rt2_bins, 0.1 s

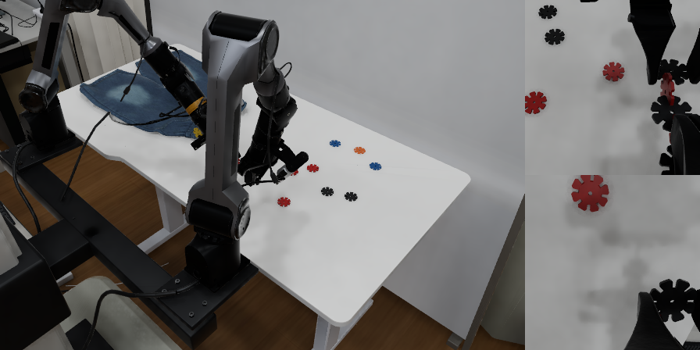R 236 -166 97, -5 25 -97, -100 -7 4, 31. L 238 -95 120, 6 -74 -67, -100 -8 1, 2. Camera -344 -717 794, 56 51 -66, 67 -74 0

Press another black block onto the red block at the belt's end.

0 128 128 128 128 128 128 255 128 128 128 128 128 128 255
